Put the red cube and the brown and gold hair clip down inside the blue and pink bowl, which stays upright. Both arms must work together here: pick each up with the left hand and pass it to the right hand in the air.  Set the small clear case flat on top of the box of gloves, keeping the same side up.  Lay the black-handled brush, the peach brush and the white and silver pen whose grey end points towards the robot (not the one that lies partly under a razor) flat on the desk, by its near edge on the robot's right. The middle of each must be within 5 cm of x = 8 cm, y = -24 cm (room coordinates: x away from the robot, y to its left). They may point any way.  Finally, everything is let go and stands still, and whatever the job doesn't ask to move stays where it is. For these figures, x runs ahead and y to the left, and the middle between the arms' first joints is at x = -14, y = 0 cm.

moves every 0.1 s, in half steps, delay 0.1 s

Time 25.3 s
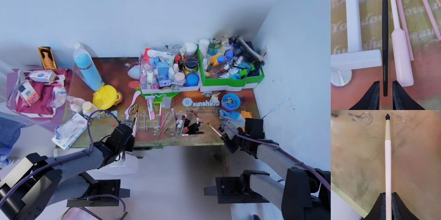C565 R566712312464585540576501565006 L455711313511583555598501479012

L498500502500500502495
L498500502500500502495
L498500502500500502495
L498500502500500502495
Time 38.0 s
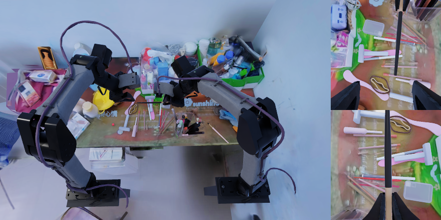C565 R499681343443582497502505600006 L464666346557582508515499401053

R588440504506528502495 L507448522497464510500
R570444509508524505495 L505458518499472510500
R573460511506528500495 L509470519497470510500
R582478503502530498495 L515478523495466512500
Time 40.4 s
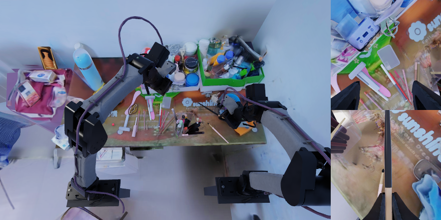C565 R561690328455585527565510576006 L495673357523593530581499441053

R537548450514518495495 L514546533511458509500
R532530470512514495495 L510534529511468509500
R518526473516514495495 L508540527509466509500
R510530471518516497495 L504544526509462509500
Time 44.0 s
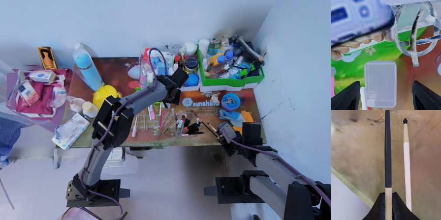C565 R562711309461582543576502565006 L502703359499593536599507485053

L486510505503498508500
L486510505503498508500
L486510505503498508500
L486510505503498508500
L488510505504498506500
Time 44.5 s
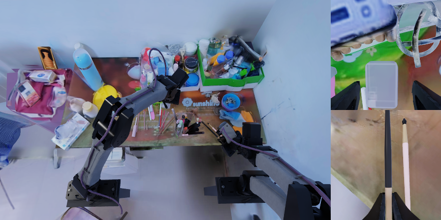C565 R563711309461582543576502565006 L501703359498593536599508486053

L490508503
L494506502
hold
hold
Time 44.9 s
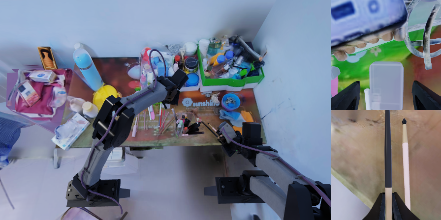C565 R563711309461582543576502565006 L500705359496593537599510486053

hold
hold
L500504500
L498510500
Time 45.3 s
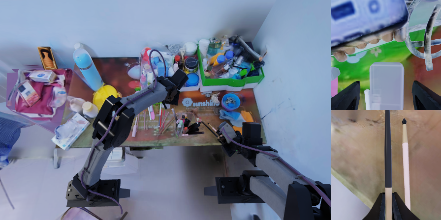C565 R563711309461582543576502565006 L500705360496593537599510486053

L498514500
L498514500
L500514500
L500516502
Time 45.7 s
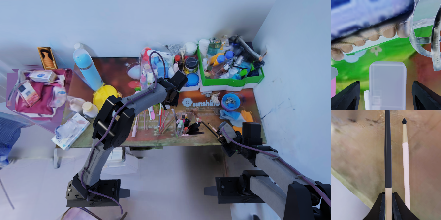C565 R563711309461582543576502565006 L500707359496593537599510486053

L500518502
L502518502
L502518502
L502518502
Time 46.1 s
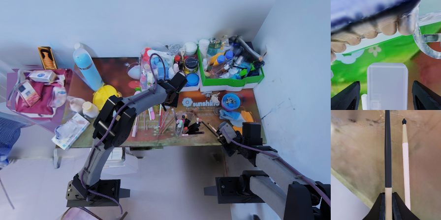C565 R563711309461582543576502565006 L500709359496593537599510486053

L500516500
L498512500
L498510500
L500500500
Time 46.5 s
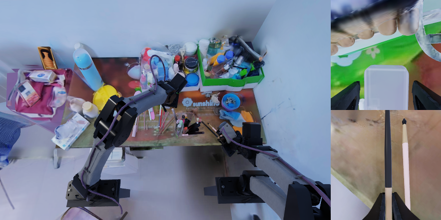C565 R563711309461582543576502565006 L500711359496592538599510487053

L500500500
hold
hold
L500500500500500500474
L500500500500500500474
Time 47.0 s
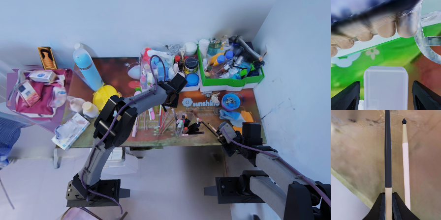C565 R563711309461582543576502565006 L500711360496592538599510487048

L498500500500500500486
L500500500500500500487
L500500500500500500487
L500500500500500500487
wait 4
R500500498500500500514 L494474500
R500500500500500500510 L486450499
R500476498500500500508 L458418491500502498490
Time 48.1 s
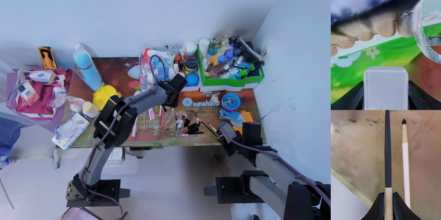C565 R563711310461581543576502565013 L500711360496592538599510487041

R500452498 L435386484500502496490
R499430510498506500500 L419380479501504492490
R497424518492510499500 L417390483505506488490
R495434514482514499500 L421418477503508486490
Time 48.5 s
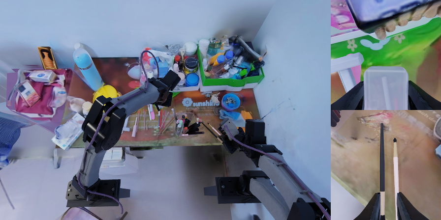C565 R563700314462579549577498563017 L488699356495593537599510487041

R496460502480512499500 L449450479501508490490
R495466510480516497500 L455454483503510488490
R493468520480518497500 L453448483505510486490
R488452535482520497500 L437440476505510486490
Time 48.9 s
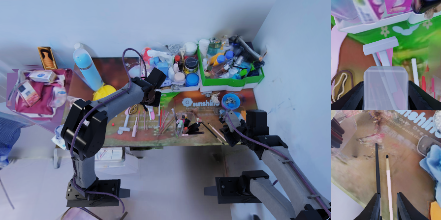C565 R561693317465581547580500560017 L478696352496594535598510485041

R494460532488518497500 L453438489509508487490
R490462533490520495500 L454438491511510487490
R486466533486520495500 L451446485509510489490
R477456547486522495500 L438448474507512490490
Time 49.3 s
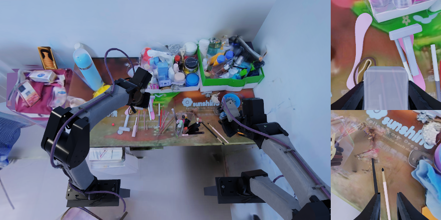C565 R559685324469583546584501554017 L468691348499594535598507483041

R485464539490520495500 L451450485507508490490
R480470537490520495500 L451450483509510493490
R474476534488522495500 L447454477507512492490
R463468548488522493500 L434456466504512494490
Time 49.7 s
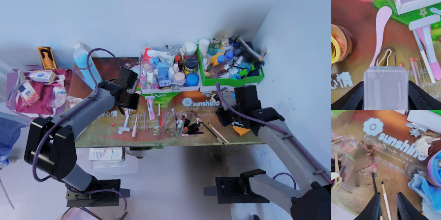C565 R555678331473585546588502548017 L457687345501593536598507482041

R473472538492520495500 L447456477506510494490
R470480536492520495500 L451456477506512494490
R462488532490522493500 L446460470504512494490
R445488541491522491500 L432462464504512494490
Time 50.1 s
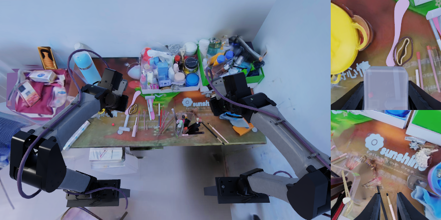C565 R548672339477586546591502541017 L447683342501593537598507480041

R458490531492520493500 L446462470504510496490
R458498527494522494500 L452464471504514496490
R454506523493524491500 L448468469504516496490
R436512530493524491500 L434470462504514494490
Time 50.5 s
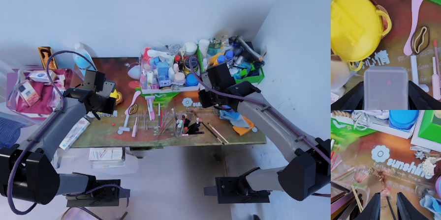C565 R537670345483588545594501533017 L434680337501593537597507478041

R452512523494522494500 L448472469504512494490
R457518519497524492500 L454476471504516494490
R453522517497526492500 L452482471504518494490
R434526522497524492500 L438486466504516494490
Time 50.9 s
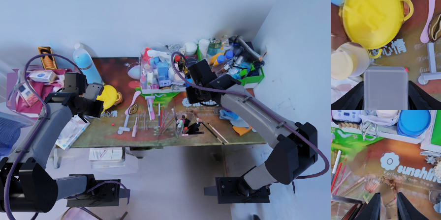C565 R528672348487589544596501526017 L424678334501593537597508477041

R451526515497520492500 L454482473506514494490
R457532511497522492500 L457490479506516494490
R455534511497524490500 L455500481507518492490
R439540514497526490500 L441510478505518492490
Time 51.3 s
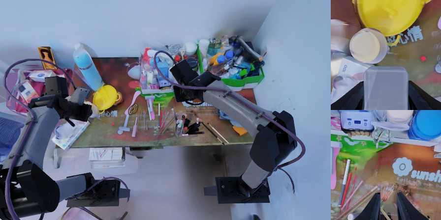C565 R518675351492590544598500519017 L412679330502593536597507475041

R453538509497520492500 L457506485505516492490
R460544505497522490500 L464518492505518492490
R464546506497524490500 L464530496505518490490
R447552513499526490500 L452540495507518488490
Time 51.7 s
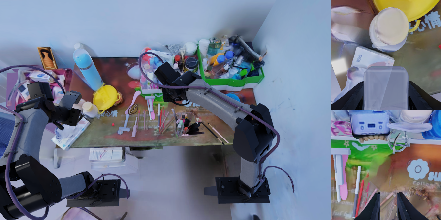C565 R508680353496590543599499510017 L402682326504594534596506473041

R460548503499520490500 L462528502509514491490
R466556500497520488500 L479536509510516493490
R470560502499522488500 L489546513512516495490
R463566510499524490500 L491560511510514493490
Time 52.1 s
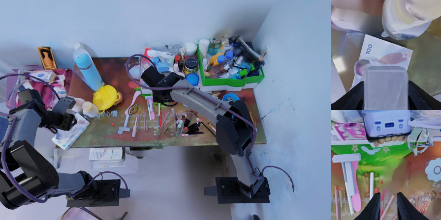C565 R499687354501591542600498502017 L394690324508594532595502470041

R476560502499520488500 L491546511510510493490
R494560496499514488500 L495516518514506495490
R508552495499510488500 L501492522516506497490
R510550497501508490500 L505484518516504497490
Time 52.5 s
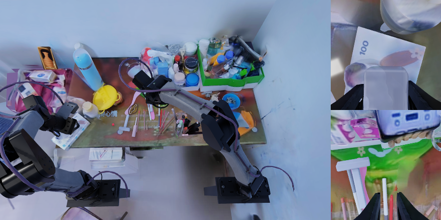C565 R493695355505591541600498494017 L392699324510595531594501466041

R510558497501506490500 L507486512512504495490
R512562495499504488500 L509486511510504495490
R510556495499504488500 L509484511510504495490
R508550497501504488500 L509484511510502495490
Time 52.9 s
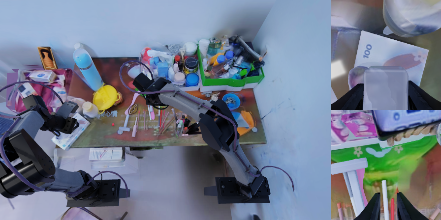C565 R493699355505591541600498492017 L392699325510594532594502466041

R508546497501504488500 L509484511510502495490
R510548495499502488500 L509486509510502495490
R510550493499502488500 L509486509510502495490
R512544493499502488500 L509486509510502495490
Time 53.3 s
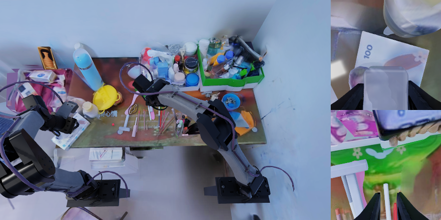C565 R493701356506591541600498491017 L392700325510594532594502466041

R513538491499502488500 L509484509509502493490
R512532493499502488500 L509484509509502493490
R513530491499500488500 L509484509508502495490
R513530491499500488500 L509484509508502495490
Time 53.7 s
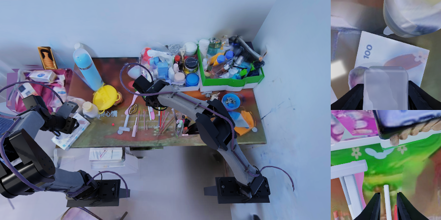C565 R492703356506591541600498491017 L392700325510594532594502466041

R513530491499500488500 L509484509509502493490
R515530491499500488500 L509484509509502493490
R513530491499500488500 L509484509509502493490
R513528491499500488500 L509484509508502495490
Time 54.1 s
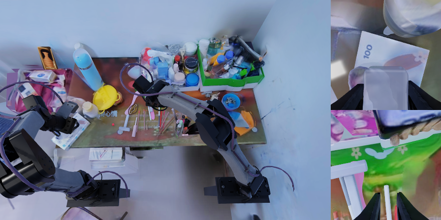C565 R492703356506591541600498491017 L392700325510594532594502466041

R513526491499500488500 L509484509508502495490
R513526491499500488500 L507484509508502495490
R512526493499500488500 L508484507508502495490
R513526491499500488500 L506484506508502497490
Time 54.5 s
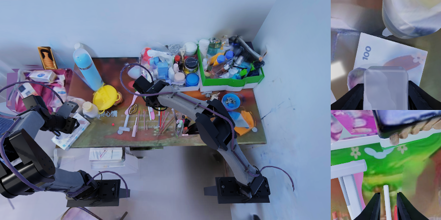C565 R493703356506591541600498491017 L392700325511594533594501466041

R513526491499500488500 L506486506508502497490
R513526491499500488500 L506486506506502496490
R513526491499500488500 L506486506506502496490
R513526491499500488500 L504486506506502496490
R512526493499500490500 L504486506506502496490
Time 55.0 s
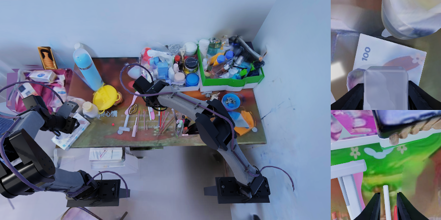C565 R493704355507591542600497491017 L393699325511594533594501465041

R510522493499500492500 L504486506508502497490
R508510497 L504486506508502497490
L504486506506502496490
L506486506506502496490
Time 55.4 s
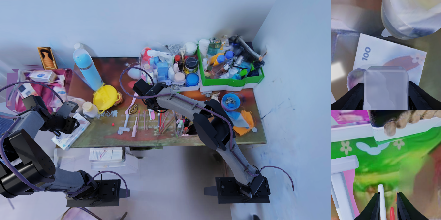C565 R494707354510591541599493491017 L393699325511594533594501465041

L506486506506502496490
L506486506506502496490
L506486506506502498490
L508490505506502496490
L508494505506500498490
L510496503506500498490
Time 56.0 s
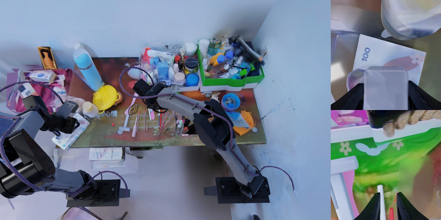C565 R494707354510591541599493491017 L393699325512593534594501465041

L512500501
L510502503506500498490
L506504504506500498490
L503504508508500501490
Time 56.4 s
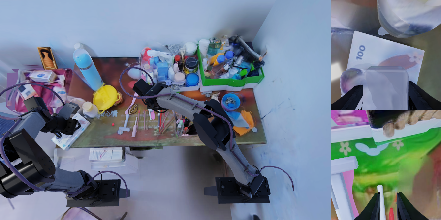C565 R494707354510591541599493491017 L393701324512594533594500465041

L503508508506500498490
L506510506
L506514504
L506518502
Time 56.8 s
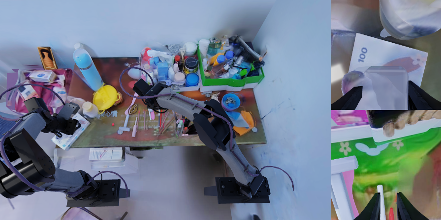C565 R494707354510591541599493491017 L393702325511593535594502465041

L500500500500500500490
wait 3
R496494500500496500500
R492486497500492500500
R488492497500488500500
R486498495500486500500
R486500497500486500500
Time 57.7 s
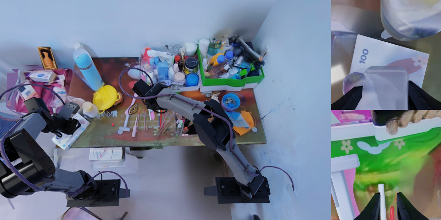C565 R494707354510591541599492493017 L393702325511593536594502465041

R490498499500488502500
R490494503500492502500
R492492501500494504500
R492490501
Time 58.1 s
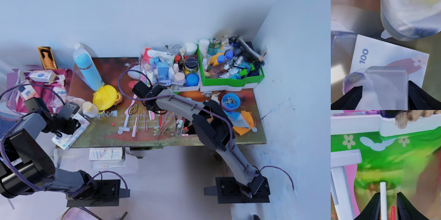C565 R493708353509591541600491497017 L393702325511593536594502465041

R492490503
R492490501
R492488501
R492490501
R492490501
R492490501
R492488501
R494490502
R492488501
R492490501
R492488501
R492488501
R492488501
R492488501
R492488501
R494490502
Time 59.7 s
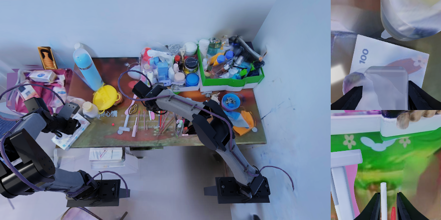C565 R493708354509591541600491498017 L393702325511593536594502465041

R494488502
R494488502
R496488502
R496488504
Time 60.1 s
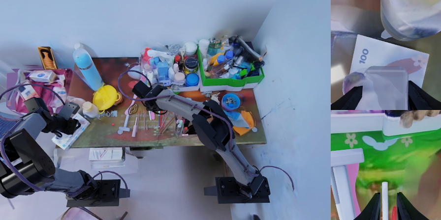C565 R493708353508591541600491499017 L393702325511593536594502465041

R496488504
R496494502
R494498502
R494504502
R494508500
R496514498
R496516498
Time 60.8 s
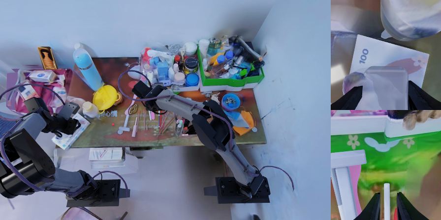C565 R492708354507591542600493499017 L393702325511593536594502465041

R496518498
R496520498
R498524496
R500530496
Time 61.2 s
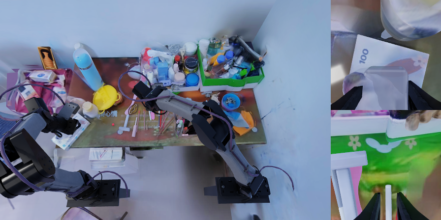C565 R492709354507590542600493499017 L393702325511593536594502465041

R500528494
R498526496
R500526494
R500528494
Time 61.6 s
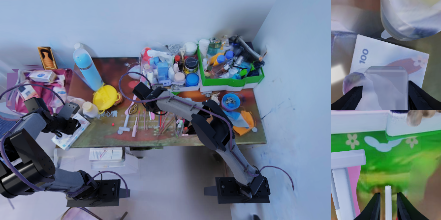C565 R492710354506590543600494499017 L393702325511593536594502465041

R503528492
R500524494
R500520494
R500520494
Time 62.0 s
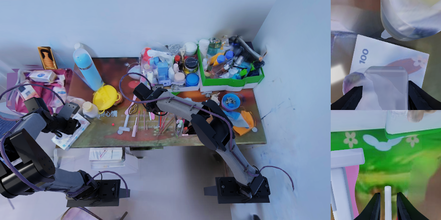C565 R492711354506590543600494499017 L393702325511593536594502465041

R500520494
R500520494
R500518494
R500518494
R500518494
R500518494
R500518494
R500518496
R500516496
R500500500500500500500
hold
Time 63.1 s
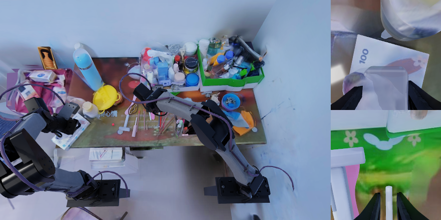C565 R492712354506590542600494499017 L393702325511593536594502465041

R500498500
R502496500
R502494498
R502496498
R502496498500500500495
R502496498500500500495
R502496498500500500495
R504496498500500500495
R504494498500500500495
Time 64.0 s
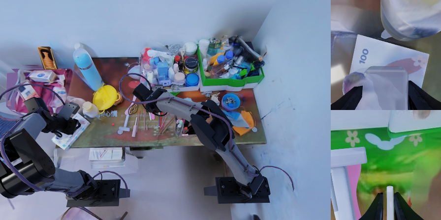C565 R491712354506590543600494499009 L393702325511593536594502465041

R506494498498500498495
R506494498498500498495
R506494498498500498495
R506494498498500498508
R506494498
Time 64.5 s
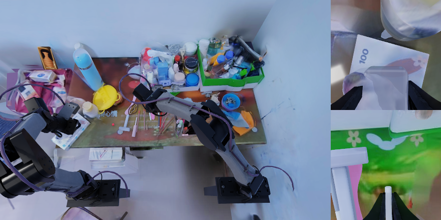C565 R491712354505590543600494499006 L393702325511593536594502465041

R504494500
R504494500
R504494500
R504494500
R504494500
R504494500
R504494500
R504494500
R504494500
R504494500
R504494500
R504494500
R504494500
R502494500
R502494500
R502494500
R502494502
R502494502
R502494502
R500494502
R500494502
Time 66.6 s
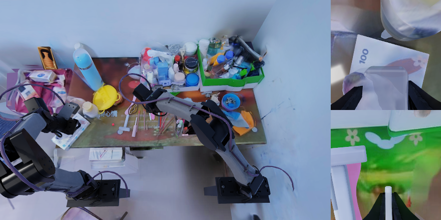C565 R492712353506590542600494500006 L393702325511593536594502465041

R498494502
R498494502
R498494502
R498468504502502502490 L500500500500500500514
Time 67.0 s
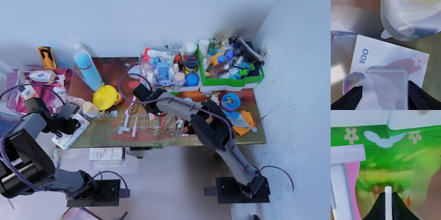C565 R492712353506591542600493500006 L393702325511593536594502465041

R498442504 L500500500500500500513
R498396502498500506495 L500476500500500500510
R494356504493496512495 L500450500
R502326498489494517495 L514410505510490501500
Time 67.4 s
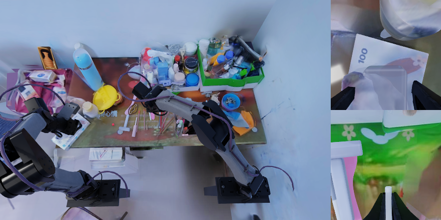C565 R492705352508592538600491501006 L393701325512593534594500465053

R516316493485492519495 L530378508520480501500
R547328485481490517496 L566374508528470500500
R566346476479488513496 L592388506530462496500
R576382471481486509495 L596434502524460494500
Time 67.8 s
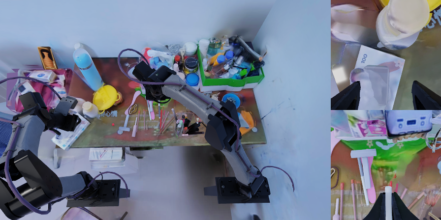C565 R494681352498594533600500504006 L400685326508589545596505472053

R574404471488484507495 L587474494519458491500
R570418472491484507495 L570492501516456493500
R549444481495488508495 L538492508516462497500
R553458485499488508495 L533496516522460499500
